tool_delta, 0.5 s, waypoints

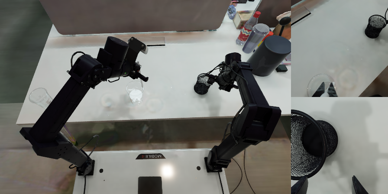R 352 747 485, -3 95 32, 91 16 -38, 47. L -38 503 420, 46 65 60, 77 5 -64, 7. Camera 866, -2 87 49, 100 2 0

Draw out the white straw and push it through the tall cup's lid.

R467457481536523470540 L478489497504486500493
